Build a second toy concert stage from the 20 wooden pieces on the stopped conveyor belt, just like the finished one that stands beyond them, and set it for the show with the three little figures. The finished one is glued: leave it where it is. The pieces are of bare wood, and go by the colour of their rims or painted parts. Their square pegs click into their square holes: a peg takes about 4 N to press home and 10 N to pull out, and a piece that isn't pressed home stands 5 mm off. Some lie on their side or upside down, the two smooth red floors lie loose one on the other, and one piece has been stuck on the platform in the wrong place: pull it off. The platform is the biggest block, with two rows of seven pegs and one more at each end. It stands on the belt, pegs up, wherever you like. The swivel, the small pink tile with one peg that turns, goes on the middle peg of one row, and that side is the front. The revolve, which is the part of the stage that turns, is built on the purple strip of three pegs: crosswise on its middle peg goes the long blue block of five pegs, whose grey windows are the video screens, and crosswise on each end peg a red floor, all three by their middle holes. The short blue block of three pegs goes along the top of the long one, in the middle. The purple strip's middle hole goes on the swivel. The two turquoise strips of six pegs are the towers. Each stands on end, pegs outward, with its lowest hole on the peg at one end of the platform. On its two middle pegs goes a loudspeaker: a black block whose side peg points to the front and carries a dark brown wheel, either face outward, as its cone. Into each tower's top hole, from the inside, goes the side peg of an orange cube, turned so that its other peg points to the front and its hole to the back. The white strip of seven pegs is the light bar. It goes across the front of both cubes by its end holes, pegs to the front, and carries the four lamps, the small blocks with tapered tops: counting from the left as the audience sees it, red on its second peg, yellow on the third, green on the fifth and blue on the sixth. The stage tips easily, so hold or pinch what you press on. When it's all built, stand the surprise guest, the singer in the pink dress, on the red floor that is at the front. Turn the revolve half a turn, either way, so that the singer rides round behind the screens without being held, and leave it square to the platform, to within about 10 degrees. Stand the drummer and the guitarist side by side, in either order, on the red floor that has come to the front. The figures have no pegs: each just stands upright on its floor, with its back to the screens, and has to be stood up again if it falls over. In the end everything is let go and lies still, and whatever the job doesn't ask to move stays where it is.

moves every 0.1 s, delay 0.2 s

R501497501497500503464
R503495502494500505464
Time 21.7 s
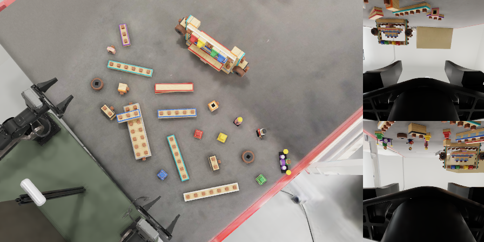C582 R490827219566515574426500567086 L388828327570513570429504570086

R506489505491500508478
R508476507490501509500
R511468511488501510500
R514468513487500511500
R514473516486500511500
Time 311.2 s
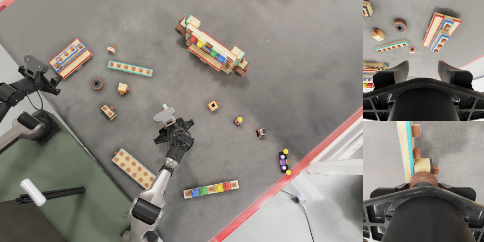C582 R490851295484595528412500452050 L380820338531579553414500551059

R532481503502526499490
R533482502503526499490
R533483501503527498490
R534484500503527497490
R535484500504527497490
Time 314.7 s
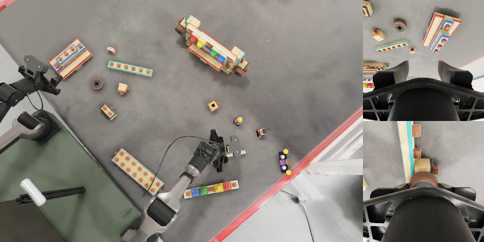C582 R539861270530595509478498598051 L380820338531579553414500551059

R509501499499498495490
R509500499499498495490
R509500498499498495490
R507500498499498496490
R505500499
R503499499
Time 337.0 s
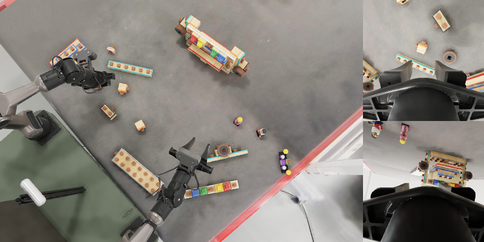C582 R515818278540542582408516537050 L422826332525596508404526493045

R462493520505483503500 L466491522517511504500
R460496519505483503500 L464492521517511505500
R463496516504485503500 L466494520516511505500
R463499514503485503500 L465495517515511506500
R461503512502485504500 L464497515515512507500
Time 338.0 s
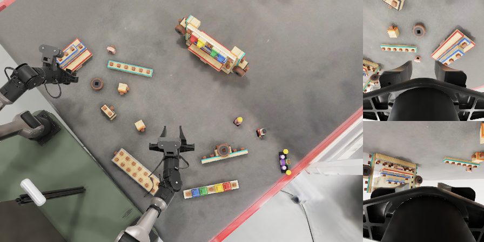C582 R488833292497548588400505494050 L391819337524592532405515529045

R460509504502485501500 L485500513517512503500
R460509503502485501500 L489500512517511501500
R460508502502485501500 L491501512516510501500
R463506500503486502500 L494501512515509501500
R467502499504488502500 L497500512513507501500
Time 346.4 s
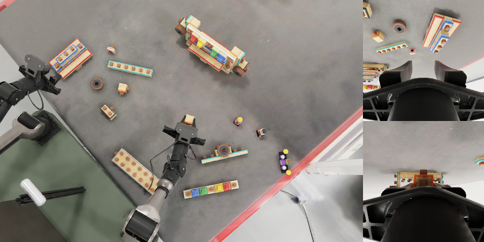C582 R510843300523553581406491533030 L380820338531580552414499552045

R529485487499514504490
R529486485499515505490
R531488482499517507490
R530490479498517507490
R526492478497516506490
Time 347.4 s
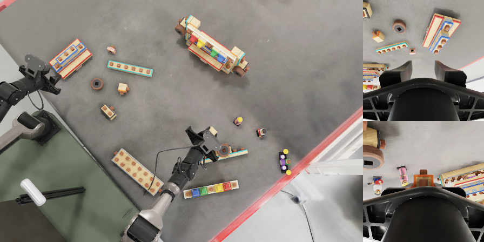C582 R529844287542565563433476570031 L380820338531580552414499552045

R530488472501521508490
R527492469499521509490
R525495467499522510490
R521498466498521511490
R518501466498521512490
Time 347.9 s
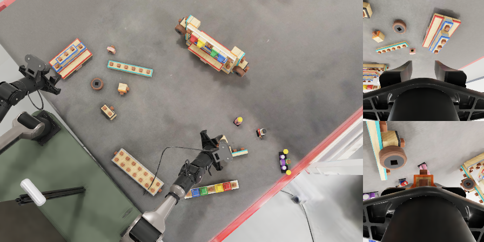C582 R539843277549570552460465585031 L380820338531580552414499552045

R514503466498520513490
R511505467498519513490
R508508468498518514490
R505510469498518515490
R502512470498517516490
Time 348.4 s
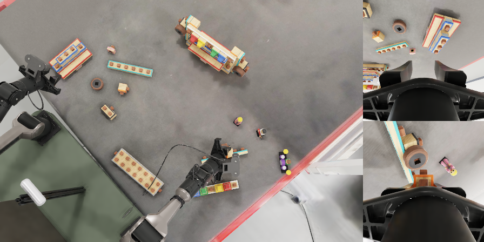C582 R544846266547579539494458591031 L380820338531580552414499552045

R499513471498517517490
R496514472498516518490
R493514473498516518490
R490514475499515519490
R488514477499515520490
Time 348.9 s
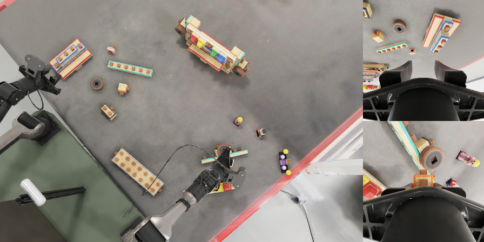C582 R543851257536588532527457586031 L380820338531580552414499552045

R486513479499514521490
R483513480500514521490
R481512481500513522490
R479512483500513522490
R482509486499508516490
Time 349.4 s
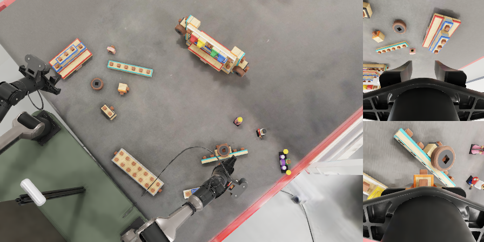C582 R539855252520593531556463574031 L380820338531580552414499552045

R482508488499507516490
R481507488499506516490
R479508488499506517490
R482506490498503513490
R481505491498502513490
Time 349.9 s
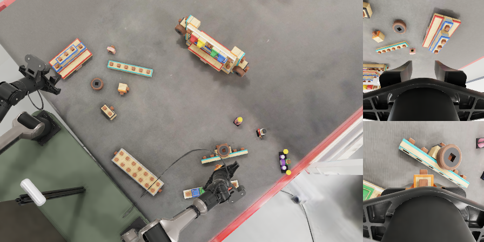C582 R536857250509594534572470563031 L380820338531580552414499552045

R480506491498503515490
R478506490499504517490
R478505491499504516490
R480504492498501513490
R482503492497499510490
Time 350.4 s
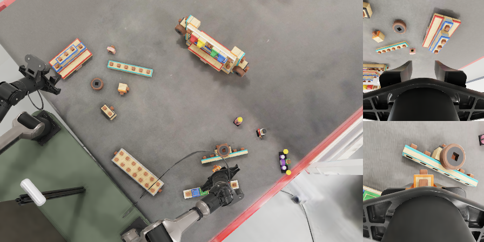C582 R533858250501593537580477555031 L380820338531580552414499552045

R483503492496497508490
R484503492496497508490
R484503492496497508490
R484503492496497508490
R486502494497497507490
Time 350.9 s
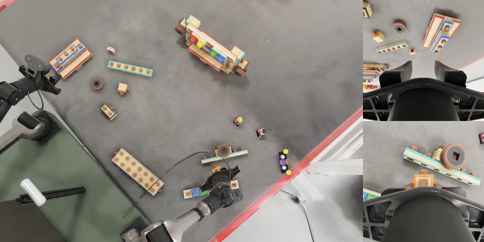C582 R533858250500593538582478553031 L380820338531580552414499552045

R489502495497497505490
R493501496498498503490
R496501498
R498501498
hold
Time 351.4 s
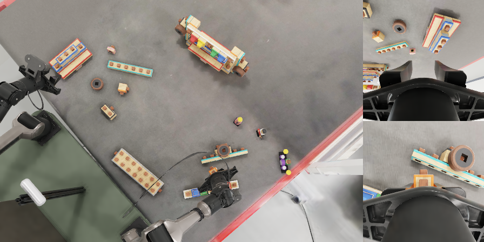C582 R530858248494593536582484555031 L380820338531580552414499552045

hold
R494502500502504507490
R488503500504508513490
R483508502505511518490
R483510504506512519490
R486509504504510515490
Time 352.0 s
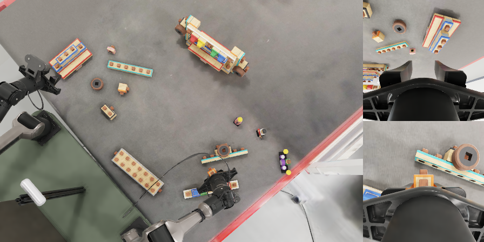C582 R527859247487592538586491551031 L380820338531580552414499552045

R488511504503506510490
R490511505502503506490
R492511505501502504490
R494511505
R494510506
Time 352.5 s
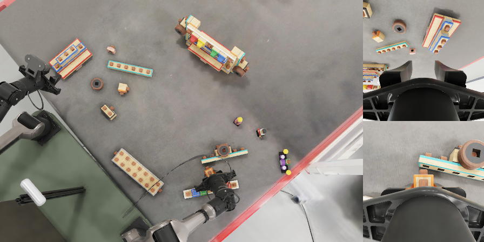C582 R525863248480589542590500544031 L380820338531580552414499552045

R494510507
R494510507
R493507506
R493504505
R493502504
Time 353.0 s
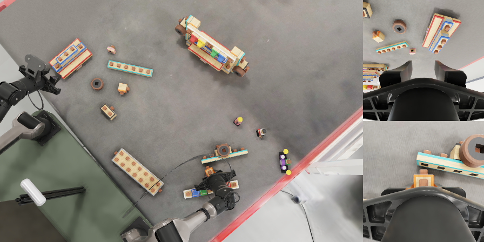C582 R525866249481589542590500543031 L380820338531580552414499552045

R494502504
R494502504
R493502504
R495501503
R496501502
hold
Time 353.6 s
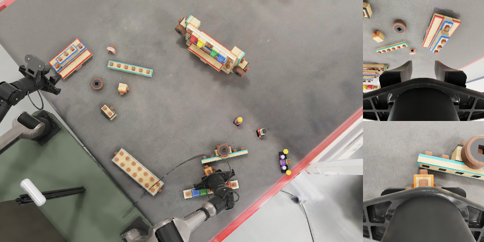C582 R524866250480588542591501542031 L380820338531580552414499552045

hold
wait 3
R500502500
R500505501
R500506503500499500490
R499506504
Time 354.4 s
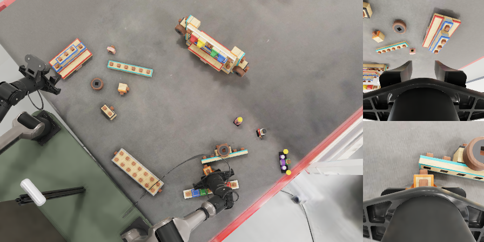C582 R523867250479588543591501542031 L380820338531580552414499552045

R499504505
R499502506
R500500506
R500500506
R501500506
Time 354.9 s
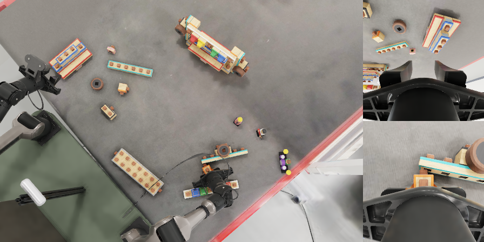C582 R522869252479588542590501544031 L380820338531580552414499552045

R502500507
R502500507500502500490
R503500506500503500490
R504500505500503500490
R504500505500503500490
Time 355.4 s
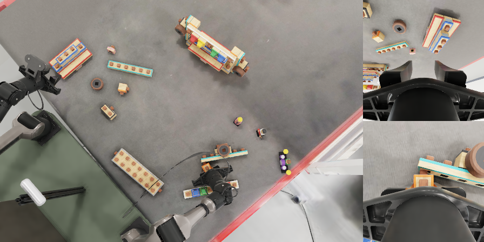C582 R522869253479588542590501543031 L380820338531580552414499552045

R505499505501503500490
R506500505501503500490
R505500504500507500490
R503499504500511500490
R502499503500514499490
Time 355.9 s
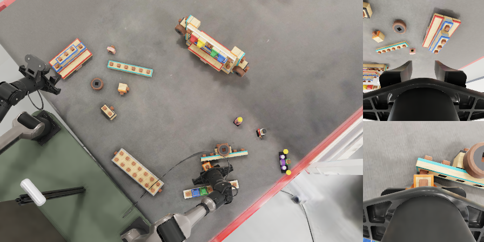C582 R523869254479588543591501541031 L380820338531580552414499552045

R500500502500516499490
R500500502500516499490
R500500502500515499490
R501500502500512499490
R501500502500510500490
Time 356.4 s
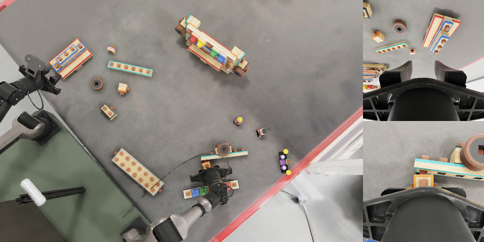C582 R522869256487588546597502523031 L380820338531580552414499552045

R501500503500507500490
R501500503500505499490
R501500502500504499490
hold
hold
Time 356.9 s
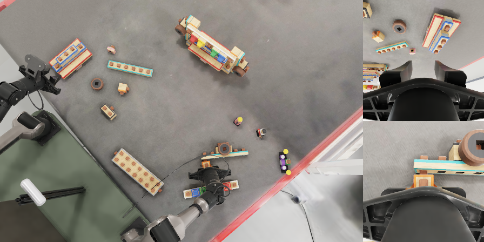C582 R521869256491588547599502515031 L380820338531580552414499552045

hold
hold
hold
hold
hold
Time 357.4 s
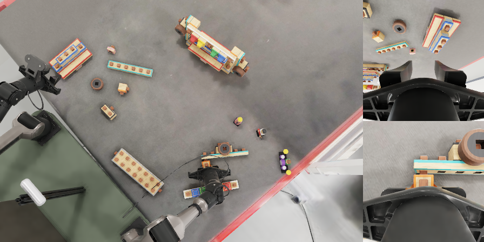C582 R521869257492588547599502514031 L380820338531580552414499552045

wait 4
R502499497500502500490
R503498494500503500490
R503498493500503500490
R502498492500497500490
R502497491500492500490
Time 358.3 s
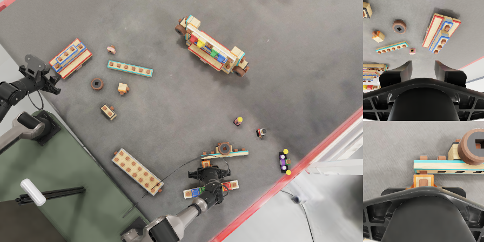C582 R521869257493588547599502512031 L380820338531580552414499552045

R502496490500485500490
R501494492499479500490
R500495495499484500490
R499497496499490501490
R499498496500495501490
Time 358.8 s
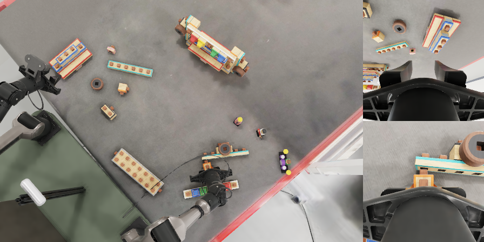C582 R523867254487588546596500528031 L380820338531580552414499552045

R499498497500497502490
R500498497
R500498497
R500499498
hold
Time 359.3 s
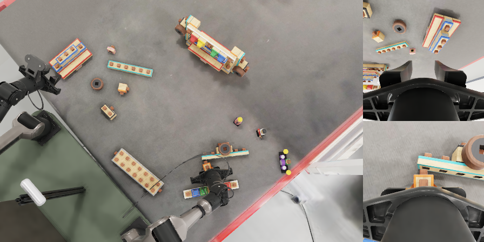C582 R523867254485588545595501530031 L380820338531580552414499552045

hold
hold
hold
R500501501500499500490
R499503503500497500490
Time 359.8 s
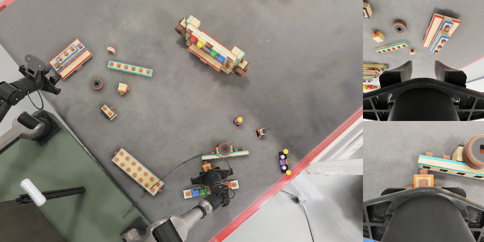C582 R523867253484588545595501531031 L380820338531580552414499552045

R499504504
R499505505
R499503507
R498502508
R499500508
R498500508500501499490
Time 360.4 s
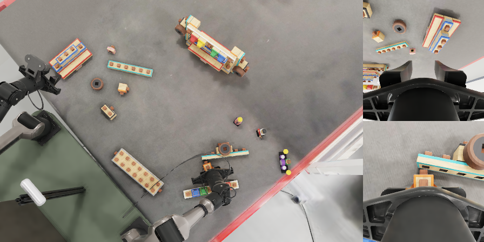C582 R523869254483588544594501533031 L380820338531580552414499552045

R499500508
R500500508
R502500507501503499490
R502500507501503499490
R503500507500503499490
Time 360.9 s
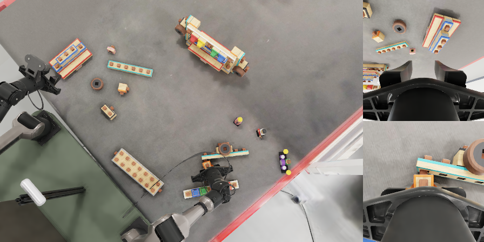C582 R523869256483588544594502533031 L380820338531580552414499552045

R504500508501504499490
R504500508501504499490
R504500507501503499490
R503500507501507499490
R502499507501511499490
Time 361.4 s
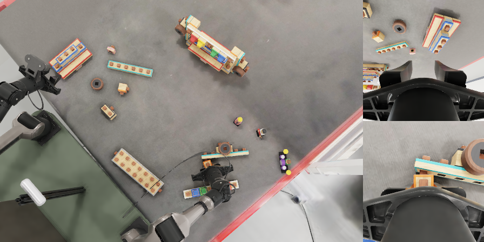C582 R523869257483588544595502531031 L380820338531580552414499552045

R501499507501515499490
R499500506501517499490
R499500506501517499490
R498500505501516499490
R499500505501513499490
